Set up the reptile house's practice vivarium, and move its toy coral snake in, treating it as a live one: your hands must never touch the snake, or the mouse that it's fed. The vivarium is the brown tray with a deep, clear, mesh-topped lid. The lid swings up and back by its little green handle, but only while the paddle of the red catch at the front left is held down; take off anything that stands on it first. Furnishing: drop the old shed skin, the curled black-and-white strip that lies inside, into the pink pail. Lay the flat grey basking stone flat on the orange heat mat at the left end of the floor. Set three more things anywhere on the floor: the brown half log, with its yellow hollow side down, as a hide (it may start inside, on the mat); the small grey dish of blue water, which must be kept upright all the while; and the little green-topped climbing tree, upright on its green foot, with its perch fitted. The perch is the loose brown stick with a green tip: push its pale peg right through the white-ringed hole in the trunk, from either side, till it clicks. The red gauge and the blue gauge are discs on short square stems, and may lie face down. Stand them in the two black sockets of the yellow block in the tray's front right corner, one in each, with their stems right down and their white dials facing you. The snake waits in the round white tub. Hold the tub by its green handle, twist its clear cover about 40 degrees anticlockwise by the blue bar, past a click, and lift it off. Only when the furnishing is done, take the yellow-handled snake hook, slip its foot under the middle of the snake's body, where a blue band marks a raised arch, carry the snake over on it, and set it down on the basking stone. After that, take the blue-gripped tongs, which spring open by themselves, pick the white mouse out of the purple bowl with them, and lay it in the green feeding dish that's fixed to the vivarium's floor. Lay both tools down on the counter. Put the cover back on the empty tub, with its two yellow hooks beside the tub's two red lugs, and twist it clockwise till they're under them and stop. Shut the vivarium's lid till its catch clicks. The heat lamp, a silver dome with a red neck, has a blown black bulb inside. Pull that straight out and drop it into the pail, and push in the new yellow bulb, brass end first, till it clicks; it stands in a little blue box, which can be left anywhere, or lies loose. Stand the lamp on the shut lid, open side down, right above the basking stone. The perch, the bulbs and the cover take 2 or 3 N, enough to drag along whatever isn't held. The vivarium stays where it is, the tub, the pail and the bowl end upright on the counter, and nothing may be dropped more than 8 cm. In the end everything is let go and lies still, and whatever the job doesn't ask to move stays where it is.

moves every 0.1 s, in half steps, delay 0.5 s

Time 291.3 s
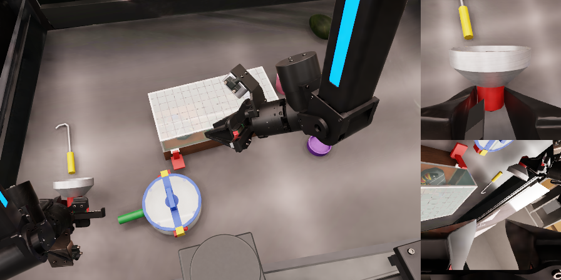C561 R499626323416552511460452422037 L426667302496582557600501506030

hold
hold
hold
hold
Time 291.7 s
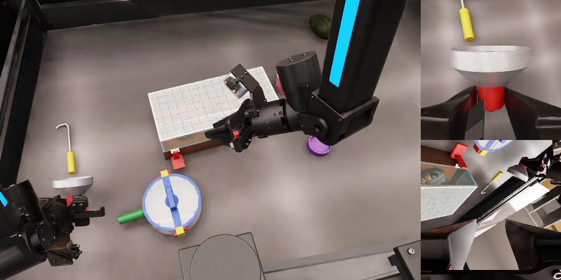C561 R499626323416552511460452422037 L426666302496582557600501506030

L518490509505514505490
L536480520510528511490
L544472528513538514490
L543470532514540516490
L541468532516540517490
L544470528516540517490
L544470530518538517490
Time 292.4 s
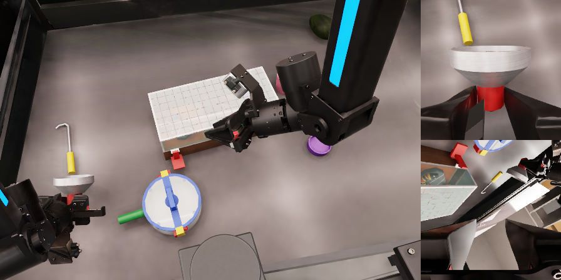C561 R499626323416552511460452422037 L427665304497581559600503501030

L544470530518538519490
L544468530520538520490
L544468530520538518490
L544468530520538518490
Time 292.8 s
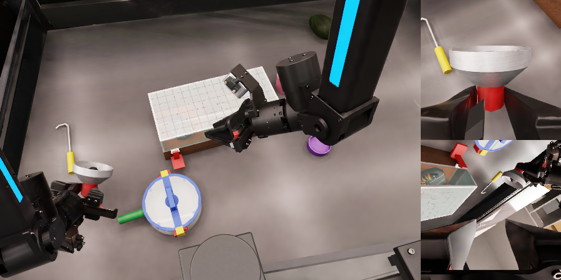C561 R499626323416552511460452422037 L436660309505575565596513477030

L544468530520536518490
L544470530521536520490
L544470530523536521490
L545468533524536519490
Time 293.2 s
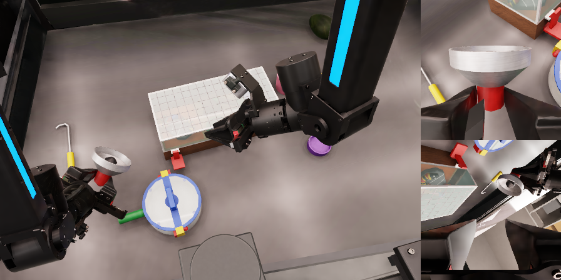C561 R499626323416552511460452422037 L444655314514569571586527457030

L545466533524536519490
L545466533526536519490
L544468530526536519490
L544468530526534519490
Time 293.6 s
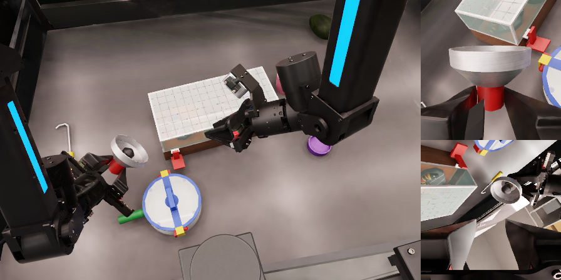C561 R499626323416552511460452422037 L453650318524563574571541442030

L546466531526534519490
L544470528526532517490
L537474524523528514490
L528478520520522511490
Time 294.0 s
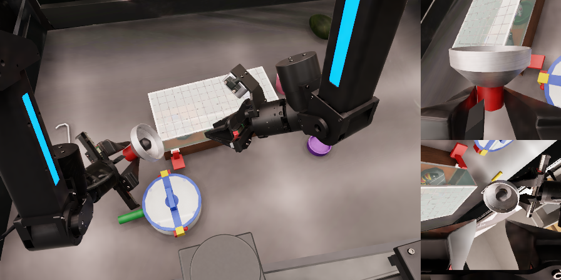C561 R499626323416552511460452422037 L460646323533557576554554436030

R491504504 L523480516516518510490
R484506506 L519484513514514508490
R482508504 L515486512512512507490
R485510502 L513486512511510505490
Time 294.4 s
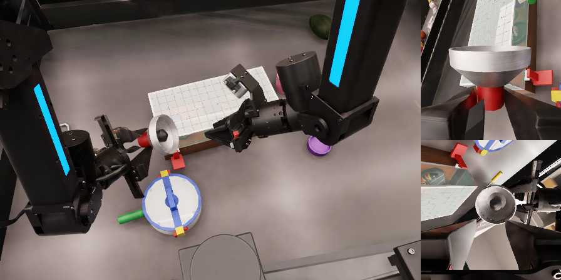C561 R499626323416552511460452422037 L469641328543549575533569436030

R487510503 L511488511509508505490
R487510503 L513488512509508505490
R487510503 L511488511509508505490
R491508502 L510488511509508505490
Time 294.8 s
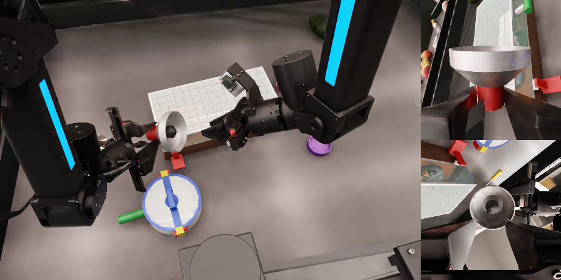C561 R498626324415552511461452421037 L473638331549545574522576439030

R496506501 L504490507508504502490
R500506500 L503492505
R500506500 L503492505
R500506500 L501494504
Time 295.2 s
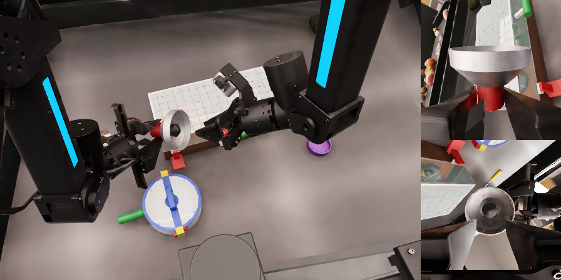C561 R495627324415552511461452421037 L475637332552544574516580442030

L501494504
L501496504
L499498504
L499498502
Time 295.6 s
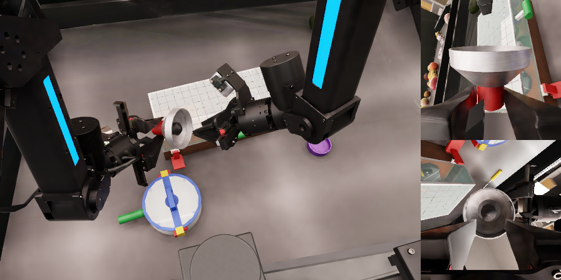C561 R494627325415552511460452422037 L476636332553543573514581443030

hold
hold
R484506504
R466512510502500499500
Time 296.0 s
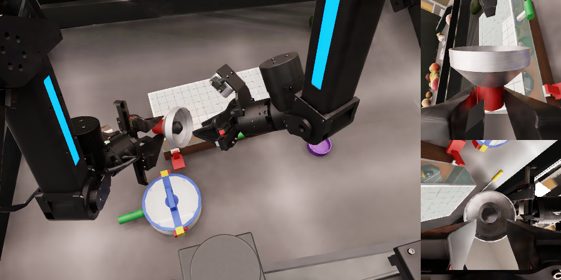C561 R494628325416552511460452422037 L476636333553542574513582444030

R462514509
R469512508
R475512508
R475512508
R475512508
R475512508
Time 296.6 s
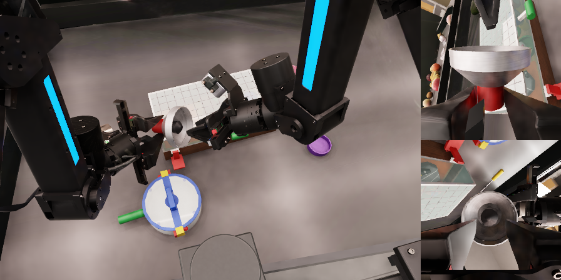C561 R490629326416552512460453421037 L476635333553541574513582444030

R484508504
R496506501
R502504501498502499464
R502502501498502499464
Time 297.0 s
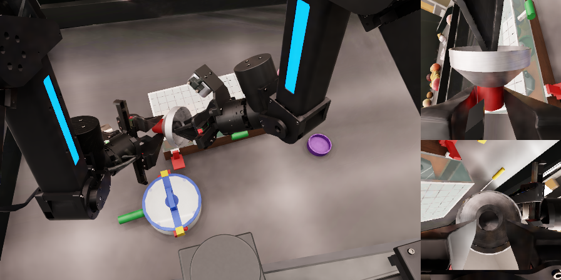C561 R484631328416552512460454421037 L476635333553541574513582444030

R500500500500500500475
R502500501500500500475
R500500500500500500475
R509498498
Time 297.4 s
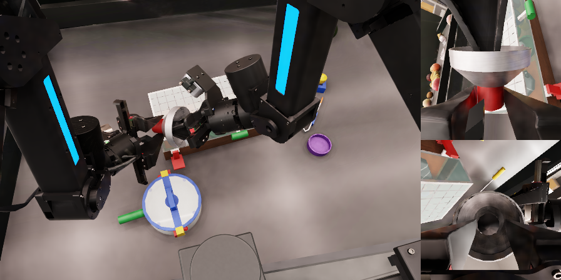C561 R481632328416553512460454421032 L476635333553541574513582444030

R516496496
R520494493
R522492496 L493502502
R522492496 L488504505499494504490
R522492496 L491502504
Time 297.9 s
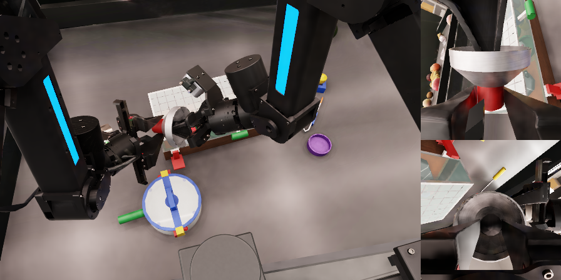C561 R482632328416553512459453422026 L476635333553541574513582444030

R529488491
R531480492 L509500496
R529478493 L507500496
R516482496 L507500496
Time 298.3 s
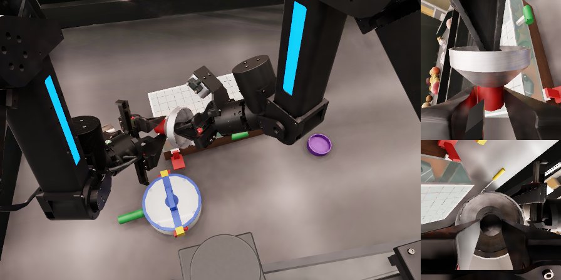C561 R485631327416553512459453422026 L477635333554541573513582444030

R511484497 L503500497
R511484497
R513484497
R511486497
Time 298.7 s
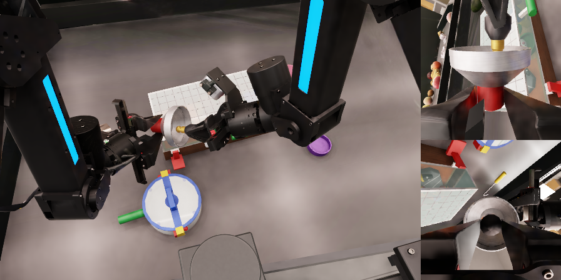C561 R490631326417554512457452423026 L476636334552542575513582445030

R511486497
R511486497
R511484497
R505488497
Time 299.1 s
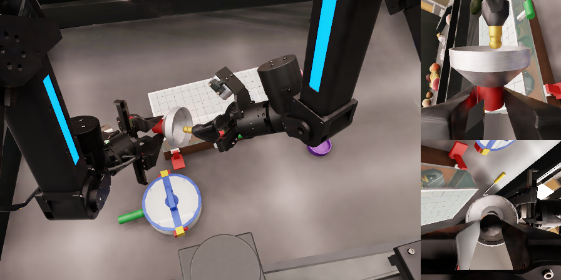C561 R494629324417554512457452423026 L476636333553542574513582444030

R500490500
R498490501
R498492501
R498492501
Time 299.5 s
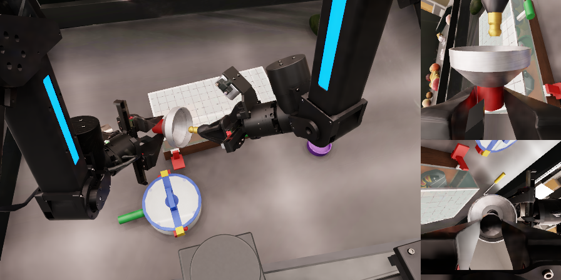C561 R497628324417554513458452423026 L476636333553542574513582444030

R498492501
R498492501
R498496499
hold
hold
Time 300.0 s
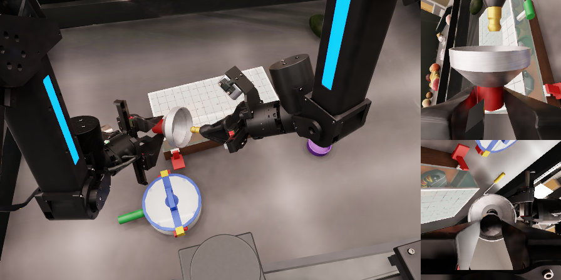C561 R498628323417554512458452423026 L476636333553542574513582444030

hold
R521500522498508493490
R539500546497514487490
R552504562499520481490
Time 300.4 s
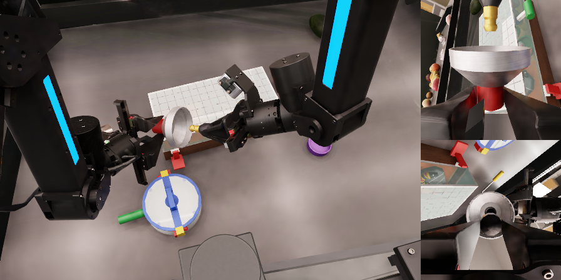C561 R497627324416553512459453422026 L476636333553542574513582444030

R537508541498514485490
R537508539496514484490
R545506547496516482490
R556504563499520479490
R539506539498514485490
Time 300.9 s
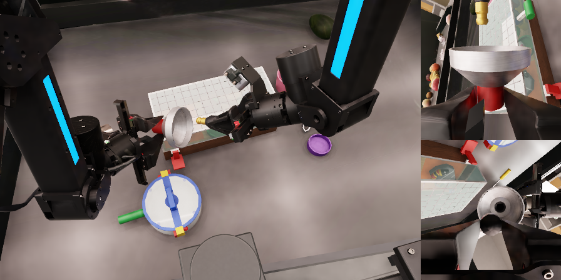C561 R502626329419556516453454424026 L476636333553542574513582444030

R537508539496512484490
R545506547496516482490
R556504563497520481490
R539504539498514485490
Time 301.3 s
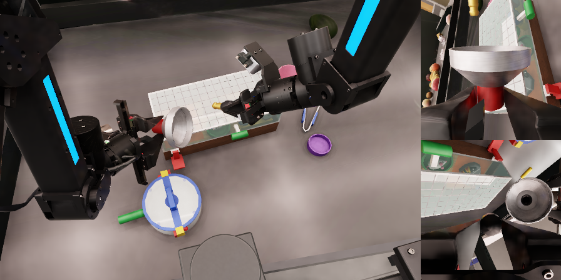C561 R508626336425562522444457429026 L476636333553542574513582444030

R538504537498514485490
R545504547496516482490
R558502563497520481490
R541504542498514485490
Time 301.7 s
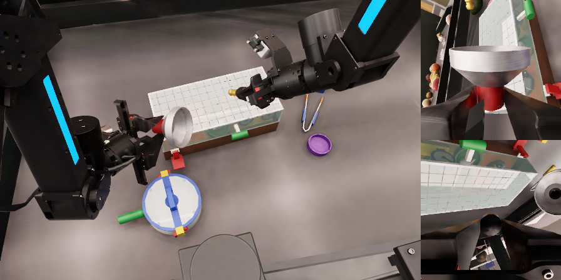C561 R517627347435570529432463436026 L476636333553542574513582444030

R538508537496514484490
R544510545496516482490
R559510559496522478490
R544512537496516484490
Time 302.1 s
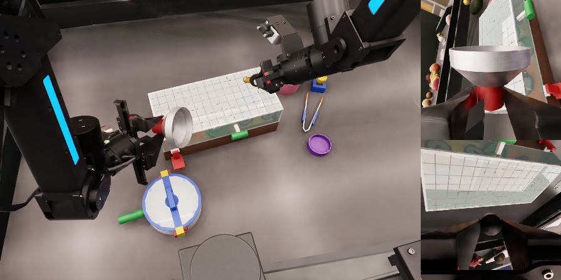C561 R525627356444576534423469443026 L476636333553542574513582444030

R539524533495514486490
R542536538493516486490
R553540551494520482490
R537528533497514487490
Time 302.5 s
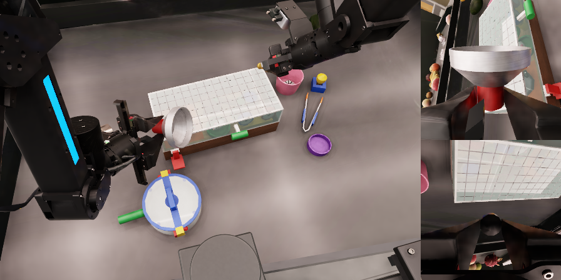C561 R532627365455581539416477451026 L476636333553542574513582444030

R533538525497512489490
R533552532497512489490
R543562539495516486490
R531544525497512489490
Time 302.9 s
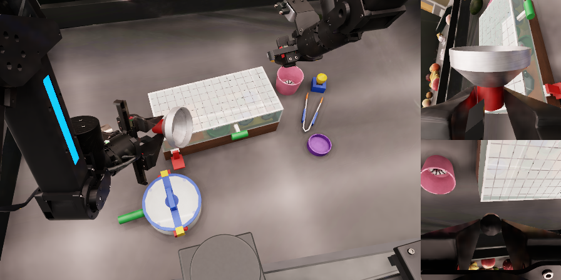C561 R540630373466585541410483459026 L476636333553542574513582444030

R529544524496512491490
R531552531497512489490
R540564536495516486490
R530548520497512489490
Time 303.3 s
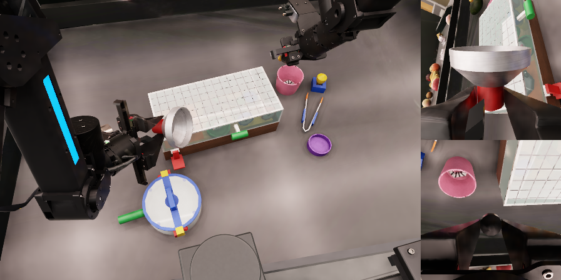C561 R546638380474587542407490465026 L476636333553542574513582444030

R522546512498510493490
R516554510497508495490
R513562506497506495490
R510560501499504498490
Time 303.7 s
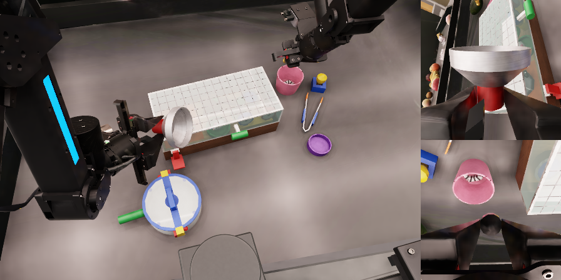C561 R550646386482588543405495470026 L476636333553542574513582444030

R506534502
R505514503
R503502505501504498514
R503504503501504498511
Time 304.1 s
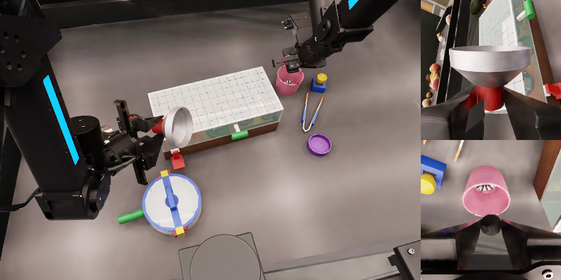C561 R554656388487590542403498474026 L476636333553542574513582444030

R504506501499504498509
R504506499
R503506497
R502506494
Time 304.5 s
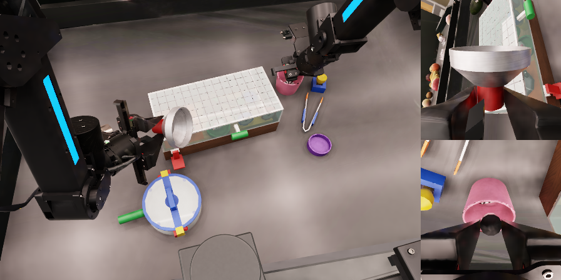C561 R554661388488590542403498475027 L476636333553542574513582444030

R499468496
R501430498
R530444504500500500506
R558480507498500499506
